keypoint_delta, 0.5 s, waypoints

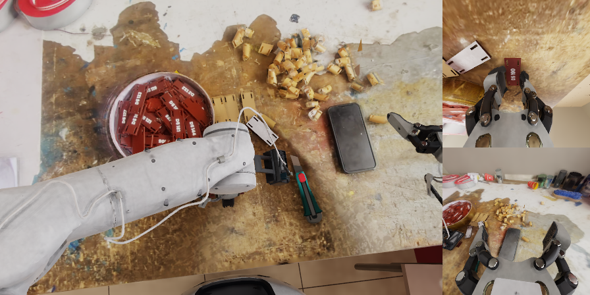R 339 595 264, -38 24 89, 92 3 38, 120. L 10 808 151, 1 100 0, 11 0 -99, 26. Camera 820, 0 96 29, 100 0 0

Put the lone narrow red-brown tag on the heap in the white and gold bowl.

L495470505499500510501500490
